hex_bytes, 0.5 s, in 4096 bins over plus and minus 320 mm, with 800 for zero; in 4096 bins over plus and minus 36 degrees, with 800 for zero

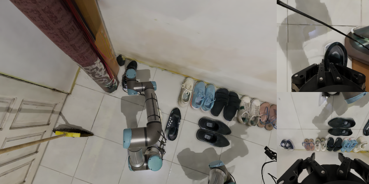R 871 1058 -220, 16 87 46, -95 2 31, 88. L -71 1419 309, -5 100 1, -95 -5 32, 13. Camera 1481, 0 99 15, 100 0 0

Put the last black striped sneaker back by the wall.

8008008008008008000007FB8037ED8028017F97F0
